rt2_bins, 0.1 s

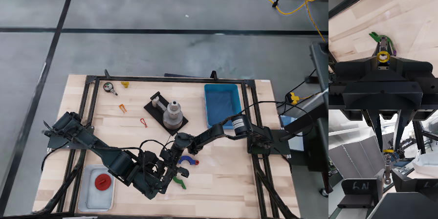R -218 37 155, -88 45 10, 39 84 -38, 15. L -215 59 208, -1 -41 -91, 38 84 -39, 21. Camera -297 23 1031, 42 1 -91, 3 -100 1

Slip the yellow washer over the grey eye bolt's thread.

0 128 128 128 128 128 128 255 128 128 127 128 128 128 255
